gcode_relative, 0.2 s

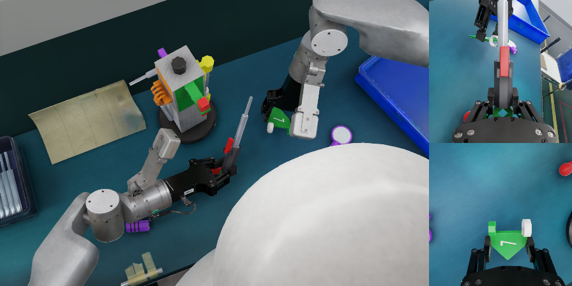R 336 -164 68, -22 30 -93, 48 86 17, 49. L 276 -16 81, 8 -95 -30, -84 -22 49, 24. Camera 86 84 1034, 25 -10 -96, -37 -93 0

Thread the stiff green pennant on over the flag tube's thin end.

T1 G91 G1 X-27.8 Y24.0 Z9.4 A4.8 B8.8 C-4.4 S7.3
T2 G91 G1 X10.2 Y18.9 Z4.1 A3.0 B-11.5 C-7.7 S0.0
